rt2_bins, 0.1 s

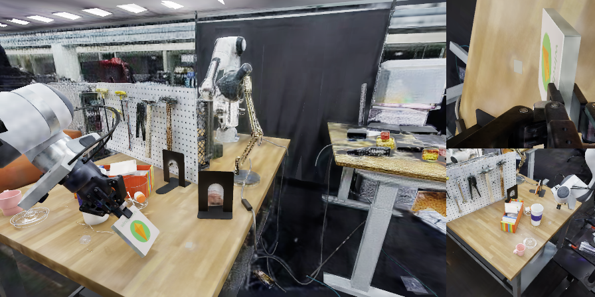R 418 -54 118, 32 -56 -76, -33 69 -65, 12. Camera 120 -478 438, 84 45 -30, 47 -88 3

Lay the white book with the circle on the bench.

0 128 128 122 128 128 128 254
